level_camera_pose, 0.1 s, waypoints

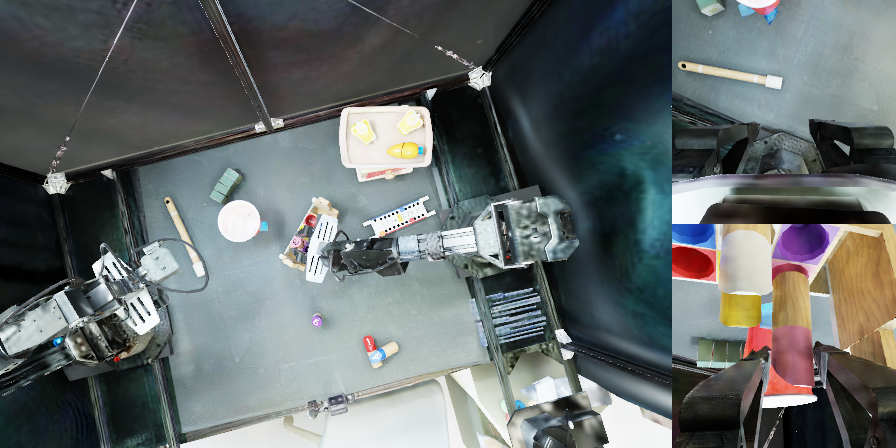R -93 903 38, -57 81 15, -25 0 -97, 25. L -359 750 -58, 8 100 6, 61 0 -80, 45. Camera 1002, 0 100 9, 100 0 0
R477726260443581515475500403025 L410687236508600506561500420045

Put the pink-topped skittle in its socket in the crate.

R477729260445582516474501403000 L410687236508599506560500420046
